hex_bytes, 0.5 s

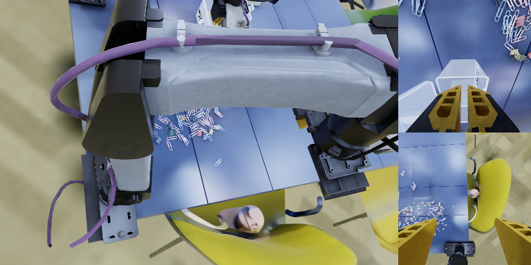R 338 322 166, 44 89 12, 23 2 -97, 93. L 289 555 671, -2 100 1, -99 -2 -17, 6. Camera 626, 34 84 43, 93 -38 0

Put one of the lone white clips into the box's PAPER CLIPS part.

8008008008008008000008007FC806800800800F80
